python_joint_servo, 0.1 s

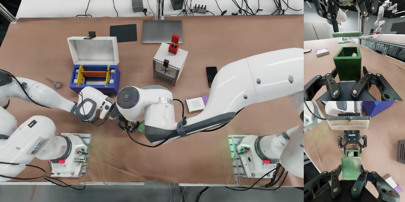R joints 42 28 41 -102 -22 122 32, 123 107 185, -2 -2 -100, 87 -49 -1, 65. L joints 56 85 -49 -159 39 171 92, 136 132 67, -45 -83 -32, -88 48 -1, 84. Camera -16 32 933, 31 2 -95, 0 -100 -2
right.servo_j([0.742, 0.496, 0.716, -1.782, -0.392, 2.130, 0.564])
right.gripper.move(0.065)
left.servo_j([0.982, 1.475, -0.850, -2.775, 0.679, 2.981, 1.613])
left.gripper.move(0.084)

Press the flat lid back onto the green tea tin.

right.servo_j([0.775, 0.551, 0.681, -1.736, -0.442, 2.146, 0.597])
right.gripper.move(0.024)
